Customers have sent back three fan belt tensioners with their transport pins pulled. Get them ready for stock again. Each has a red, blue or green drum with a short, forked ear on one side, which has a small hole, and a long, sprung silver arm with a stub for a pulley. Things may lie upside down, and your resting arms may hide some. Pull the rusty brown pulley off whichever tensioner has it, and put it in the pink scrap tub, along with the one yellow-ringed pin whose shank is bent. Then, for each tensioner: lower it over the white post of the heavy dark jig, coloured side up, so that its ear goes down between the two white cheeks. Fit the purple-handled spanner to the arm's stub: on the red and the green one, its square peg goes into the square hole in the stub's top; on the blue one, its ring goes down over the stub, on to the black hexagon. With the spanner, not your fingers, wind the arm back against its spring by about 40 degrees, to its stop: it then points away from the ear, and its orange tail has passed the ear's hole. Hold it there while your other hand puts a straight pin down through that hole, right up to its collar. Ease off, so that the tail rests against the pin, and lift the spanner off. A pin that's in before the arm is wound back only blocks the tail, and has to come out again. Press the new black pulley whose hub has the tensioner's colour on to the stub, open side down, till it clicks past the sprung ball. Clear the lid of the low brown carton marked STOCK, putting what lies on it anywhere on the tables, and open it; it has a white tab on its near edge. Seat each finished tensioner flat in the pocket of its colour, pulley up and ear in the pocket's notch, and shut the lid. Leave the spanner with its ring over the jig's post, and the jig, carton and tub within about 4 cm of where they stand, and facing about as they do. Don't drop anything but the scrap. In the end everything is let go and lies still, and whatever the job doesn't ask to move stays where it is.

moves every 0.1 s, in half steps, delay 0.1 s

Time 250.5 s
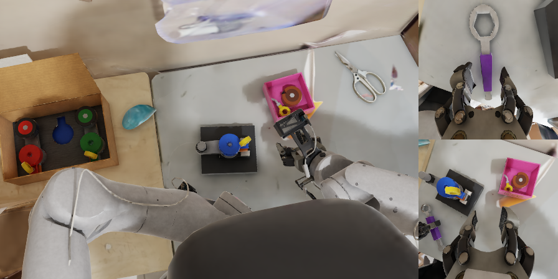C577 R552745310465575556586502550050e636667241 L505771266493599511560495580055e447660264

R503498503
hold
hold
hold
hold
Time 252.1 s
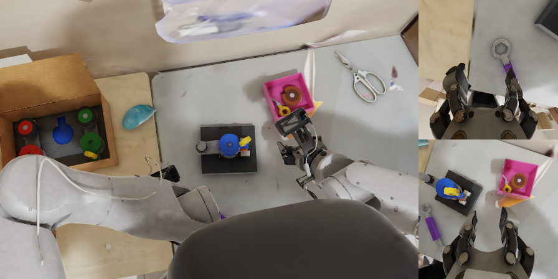C577 R552744311465575557587502550050e637667241 L485763267491599506591506541079e436644267

L436496508494536507500e515442514
L435496510494538509500
L435496510494536507500
L438496507493536504500
L436496506492538506500
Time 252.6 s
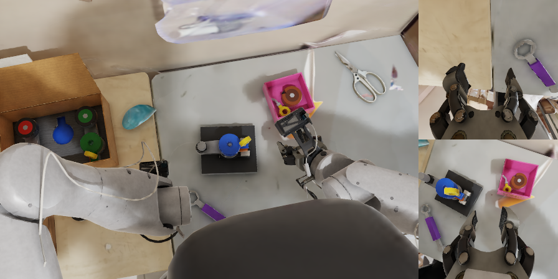C577 R552744311465575557587502550050e637667241 L470763268488599503599511508079e437632269

L436494508492538506500
L438494507492536506500
L436496506492536506500
L436496506491536504500
L436496508491536504500
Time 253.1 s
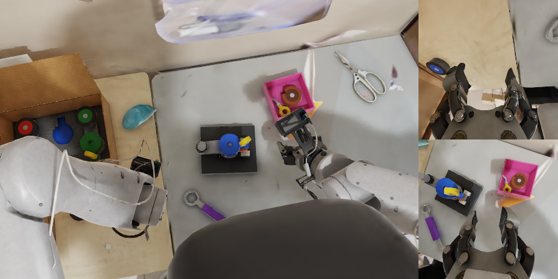C577 R552744311465575557587502550050e637667241 L455762269486599499595513472079e441624269

L435496510492536506500
L436496508490536506500
L438496509491536504500e492492498
L435496510491536504500e488494497
L439496505489534501500
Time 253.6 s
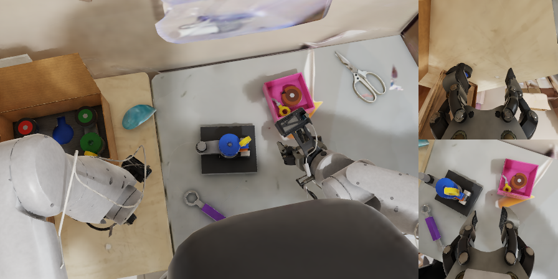C577 R552744311465575557587502550050e637667241 L440761270482598495579511440079e443621270

L436496506491536502500
L438496509491536502500
L461496506495520503500
L467496508495518503500
L465498505494524500500
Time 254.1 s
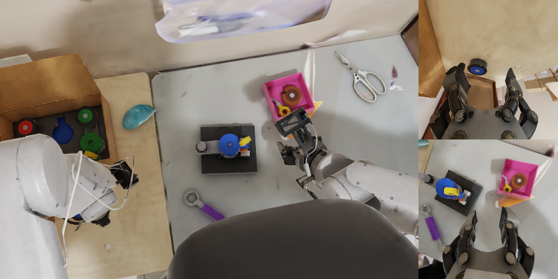C577 R552744311465575557587502550050e637667241 L428760271479598491560506420079e443620269

L461498508496522501500e488502497
L479500503498512501500e488502497
L481500501498508501500
L481502501496510499500
L481500501496510499500
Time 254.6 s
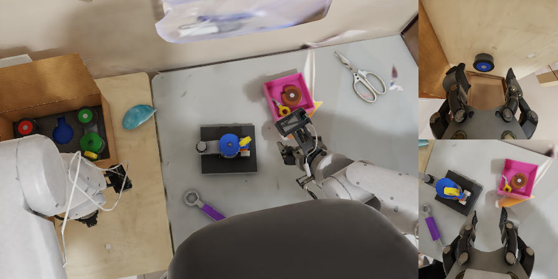C577 R552744311465575557587502550050e637667241 L421760272478597491548502412079e442620269

L483500502496510499500
L483500502498508501500
L483500502498508501500
L485502500496510499500
L489502501498506499500
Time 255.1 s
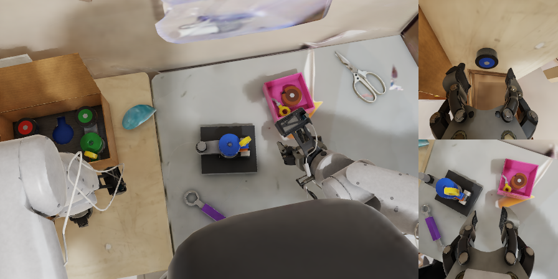C577 R552744311465575557587502550050e637667241 L417760272477597489540499408079e442621269

L496502501
hold
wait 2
L500518500500498500500
L501536498502494501500
L502540494
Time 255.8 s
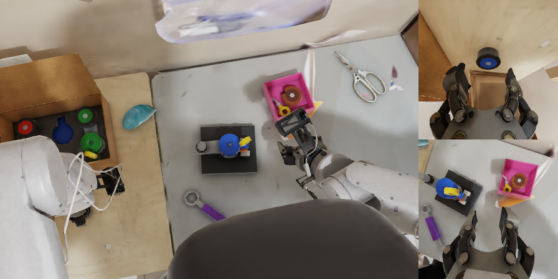C577 R552744311465575557587502550050e637667241 L416762272477597489540499408079e442623269

L502536494
L500526500
L502518501
L502508499500500500460
L502504499500500500460
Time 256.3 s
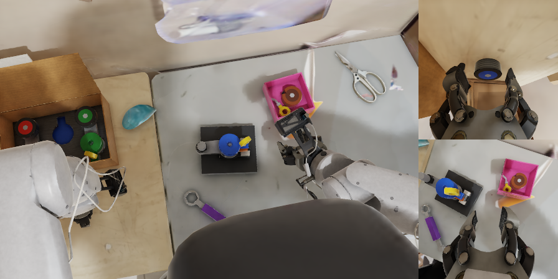C577 R552744311465575557587502550050e637667241 L416769272477597489541500409073e441630270

L500502500500500500460
L502502499500500500460
L502502499500500500460
L502502499500500500460e490500497
L502478501e488476497
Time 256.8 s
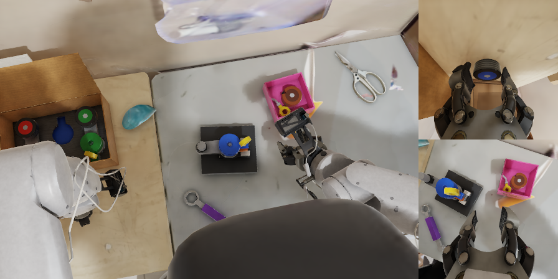C577 R552744311465575557587502550050e637667241 L416769272476597489540500409059e441629270

L502454499
L501462504
L497486503
L496498499
hold
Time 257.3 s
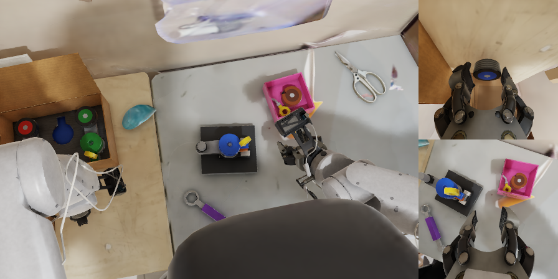C577 R552744311465575557587502550050e637667241 L417763272477597490540500409059e440624269

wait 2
L526490513509490498490
L553484526517482498490
L555484527518484496490
L557484525518484496490
L563482529520480495490
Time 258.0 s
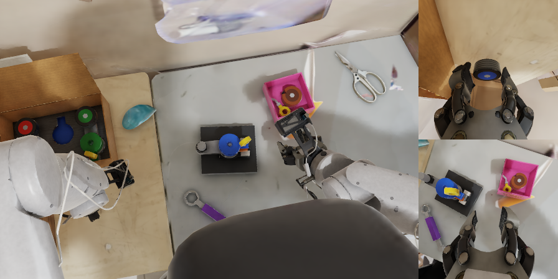C577 R552744311465575557587502550050e637667241 L424761276478598497550509414059e440621269

L557486525516486494490e487486495
L555486527516484494490e481490493
L562482531519480492490
L557484525516484494490
L557484525516484494490
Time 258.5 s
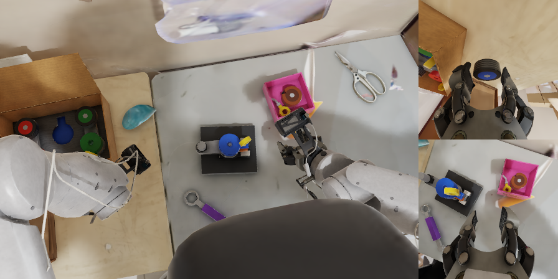C577 R552744311465575557587502550050e637667241 L438757283481598510564520426059e438617268

L565484529519482491490
L557484525517486492490
L556484523511486490490e483504495
L563482529509484488490e479506494
L561486528509486488490
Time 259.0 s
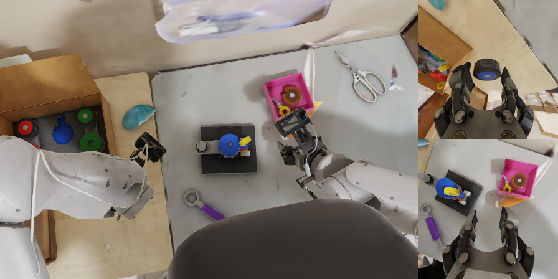C577 R552744311465575557587502550050e637667241 L451752289485597521575525439059e437617267

L561486526504490485490
L565484527496492482490
L564480533496492482490
L565478538494494482490
L568480534491496481490
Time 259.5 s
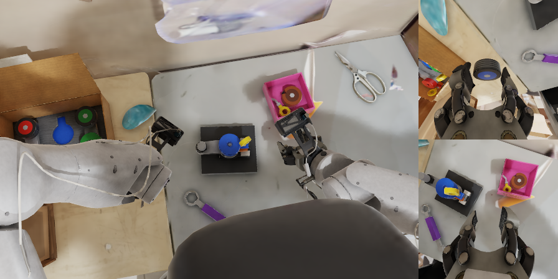C577 R552744311465575557587502550050e637667241 L467749295497598519583513445059e435618267

L566478540492496481490e492514500
L541488523497498489490e490514499
L542490521493496486490
L558486523488496482490
L567478536491496481490
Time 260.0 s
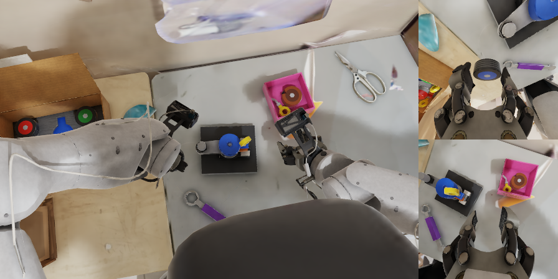C577 R552744311465575557587502550050e637667241 L480745302511599511585496448059e435620267

L544488522495498488490
L539490518494496490490
L545490516491496487490
L548486523493498488490e503526503
L537490518494498490490e501524502
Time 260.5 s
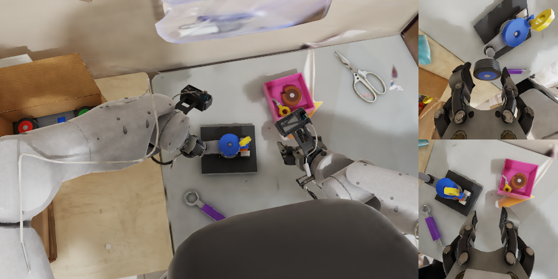C577 R552744311465575557587502550050e637667241 L491741307522598504585483450059e437623268

L533492515494498490490
L522496510496498493490
L515498504489460495490
L506500500480422499490
L507498498476410498490
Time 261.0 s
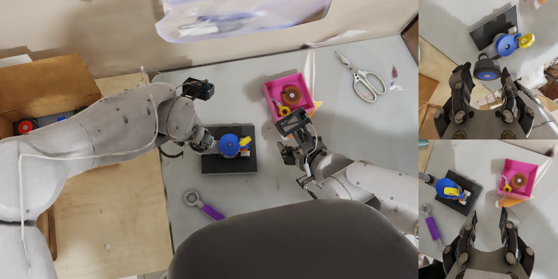C577 R552744311465575557587502550050e637667241 L496740310526597502593476472059e437628268

L509498496476410496490e457556483
L509500498477410494490e454566478
L512500495475410491490
L509498496474410495490
L509498496474410495490
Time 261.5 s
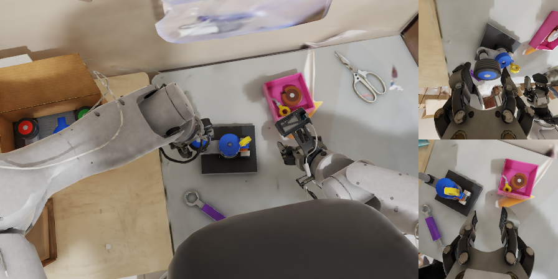C577 R552744311465575557587502550050e637667241 L496740310524597503580478556059e428640264

L509500496477410494490
L505500495474406495490
L504500493472402497490e497510495
L500500492469400498490e499506498
L496508493481442501490
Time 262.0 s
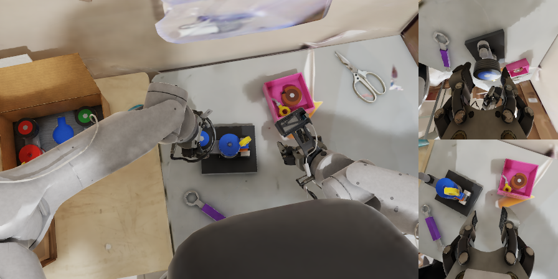C577 R552744311465575557587502550050e637667241 L498740310525597504511494599059e425651260

L502512494494488498490
L502514499
L504514499
L505516497
L503516497
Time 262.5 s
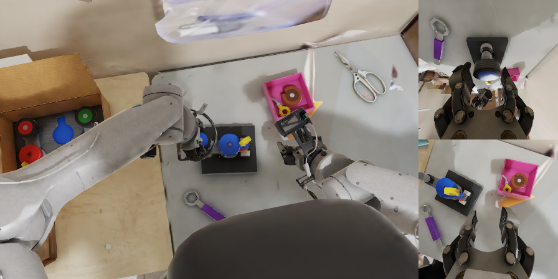C577 R552744311465575557587502550050e637667241 L498743309525597503495499600059e426653260

L503510497
L502504499
hold
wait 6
L501508498
L501516496
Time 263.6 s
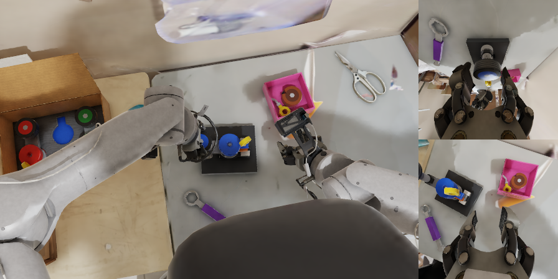C577 R552744311465575557587502550050e637667241 L498744309525597502495499600059e427654260

L501514496
L501512498
L500512500
L499516498
L501512498
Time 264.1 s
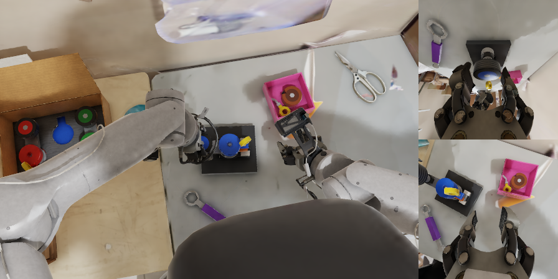C577 R552744311465575557587502550050e637667241 L498748308525597502496499600059e427655259

L501510498
L500508500
L498508499
L499506498
L501504498
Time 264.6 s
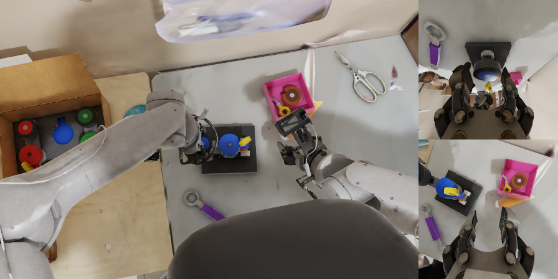C577 R552744311465575557587502550050e637667241 L498750309525597502495499600059e428656259

L501502498
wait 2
L499502498
L499504498
L499506498
L499510498
L499512498
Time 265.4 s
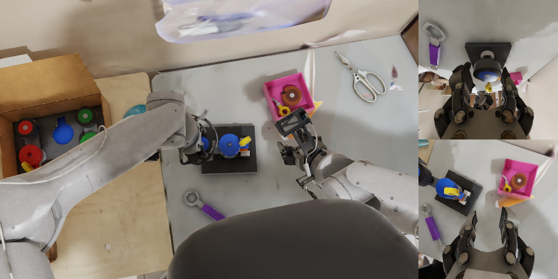C577 R552744311465575557587502550050e637667241 L498750309525597502495499600059e428657259

L499514498
L499514498
L499516498
L499510498
L499506498
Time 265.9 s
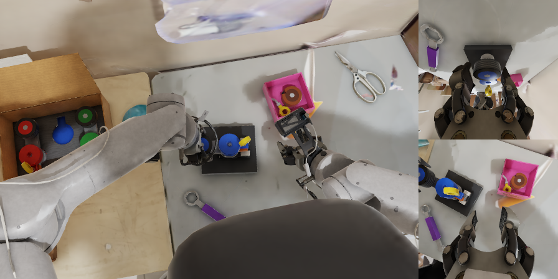C577 R552744311465575557587502550050e637667241 L498753309526597502495499600059e429658259

L499506496
L499506496
L499506496
L499506496
L499506496
L501506496
L501506496499500502520
L499506496499500502520
L501504496500500500516
L499498504
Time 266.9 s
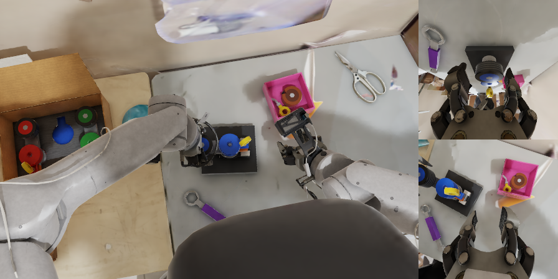C577 R552744311465575557587502550050e637667241 L498754308525597502496499600076e429658259

L499498504
L497498503
L499498504
L499474502
L499450502
L531462508500492508500
L560486509498482516500
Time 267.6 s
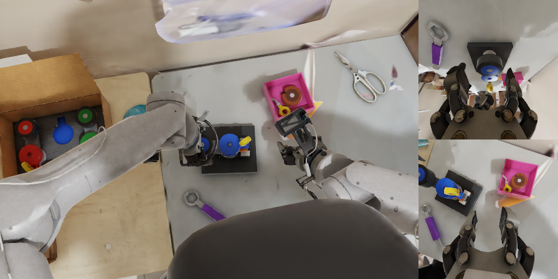C577 R552744311465575557587502550050e637667241 L498749308523597502493499600077e429656260

L566496499497486512500
L556498500497488512500
L547502502499486512500
L552502499499490510500e559522503
L535504499498492508500e546520500
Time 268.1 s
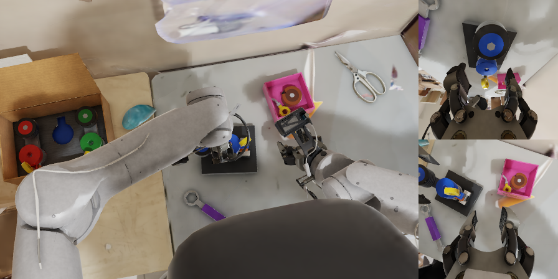C577 R552744311465575557587502550050e637667241 L512748309510599504480499598077e444657264

L521512497
L507518498
L502522499
L503520497
L503516497
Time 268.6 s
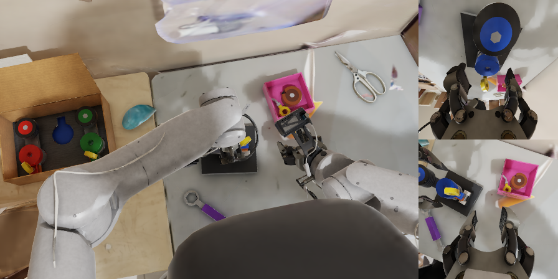C577 R552744311465575557587502550050e637667241 L515751310508600503477499597077e450661264

L503516497
L503516497
L501514496
L501508496
L503504497
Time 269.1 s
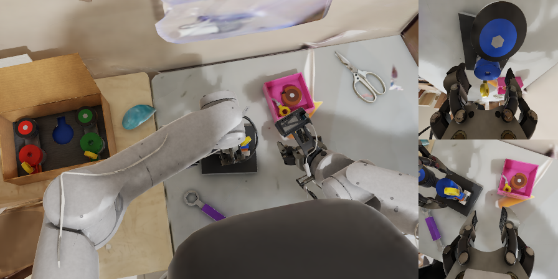C577 R552744311465575557587502550050e637667241 L515754309508600503477499597077e451662263

hold
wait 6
L501502502499500502500
L501504504499500504500
L501508502
L500512500
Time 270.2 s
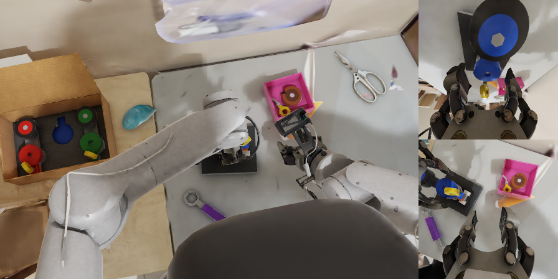C577 R552744311465575557587502550050e637667241 L516755310507600503477499597077e453662263

L500510500
L500504500500500500460
L500500500500500500460
L500500500500500500460
L500500500500500500460
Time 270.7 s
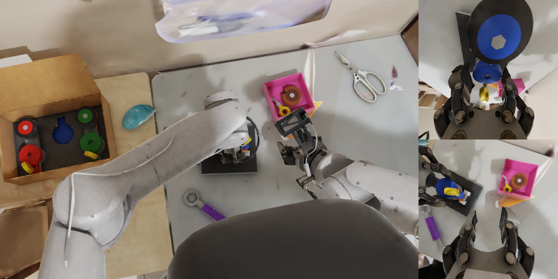C577 R552744311465575557587502550050e637667241 L516756310507600503477499597061e454663263

L500500500500500500460
L500500500500500500460
L500494500
L500488500
L500484500
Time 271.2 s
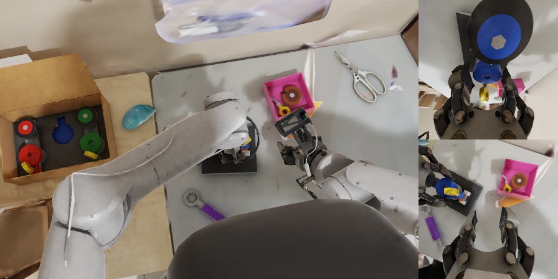C577 R552744311465575557587502550050e637667241 L516756310507600503477499597061e454663263

L500500500
L500500500
hold
L500496500
L500496500
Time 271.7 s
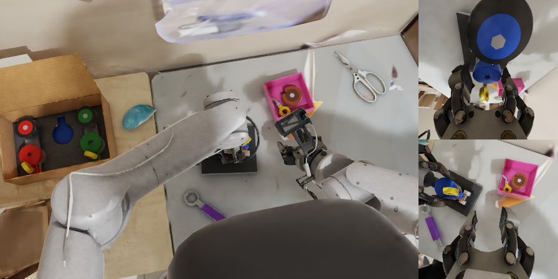C577 R552744311465575557587502550050e637667241 L516756310507600503477499597061e454662263

L500496500
L502498501
L505500503
L503494503
L503488503
L503482503
L503480503
L503480503
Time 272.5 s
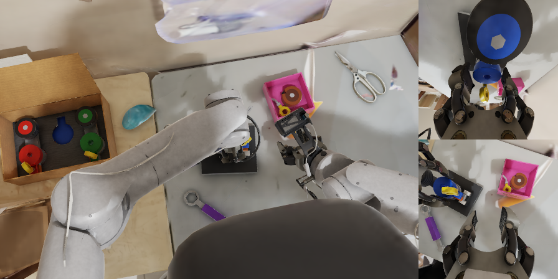C577 R552744311465575557587502550050e637667241 L516754310506600502477499597061e454662263

L503480503
L503480503
L503480503
L503480503
L503480503
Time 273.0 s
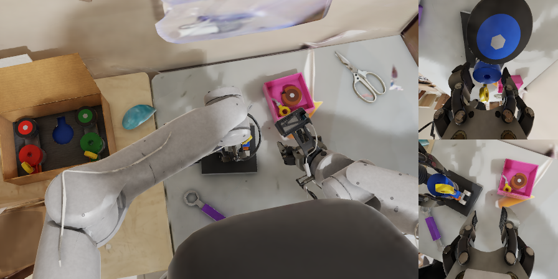C577 R552744311465575557587502550050e637667241 L516751310506600502477499597061e452660264

L503482503
L503482503
L503480503
L503480505
L503480505
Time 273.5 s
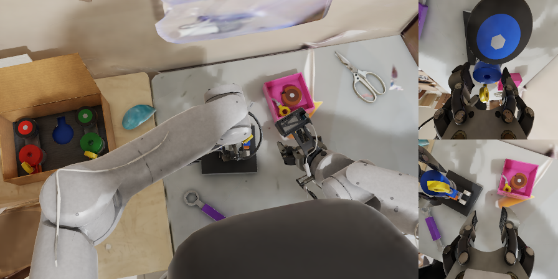C577 R552744311465575557587502550050e637667241 L516747309506600502477499597061e451659265

L502480507
L502486507
L500490506
L499494504
L501494504
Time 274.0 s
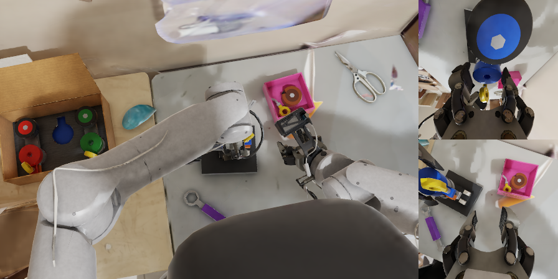C577 R552744311465575557587502550050e637667241 L517745309506600502478499597061e451658265

L500494506
L500494506
L501496504
hold
hold
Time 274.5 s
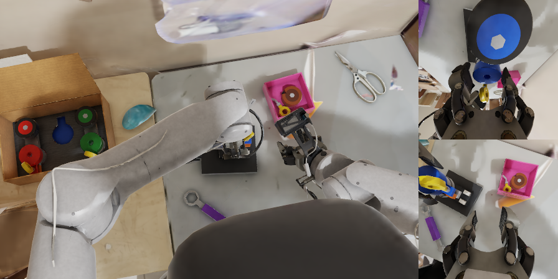C577 R552744311465575557587502550050e637667241 L517744310507600502477499597061e449658265

hold
L470492503506510502490
L443484506510518501490
L423484511512520501490
L449490505508514502490
L451490504508514502490
L443486504512520501490
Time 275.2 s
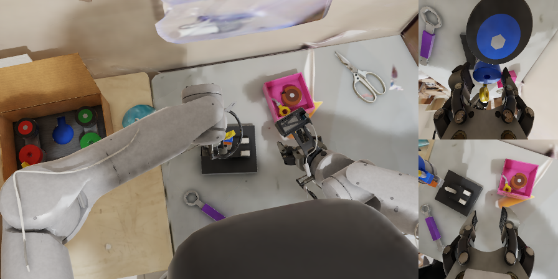C577 R552744311465575557587502550050e637667241 L504741312507599509491492599061e437654264

L423484509514520504490
L450488503508512502490
L451488504508512502490e458498479
L441486505510520503490e447496472
L428484508512520503490
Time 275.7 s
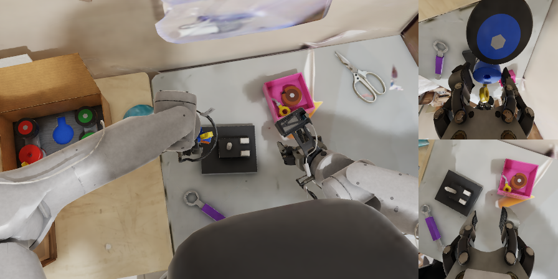C577 R552744311465575557587502550050e637667241 L490737313507598517507482598061e424651259

L454488502508512502490
L453488504508512502490
L441486503510520503490
L421484508513518507490
L450490503507512504490
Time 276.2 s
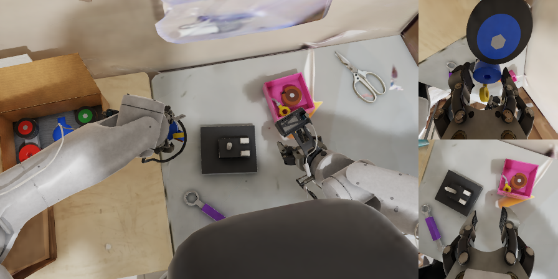C577 R552744311465575557587502550050e637667241 L475733315508596525523474594061e413647253

L482496499507550512490
L499500498508590525490
L496500499509600529490e515432529
L498500499509604529490e527408538
L489500501510612534490
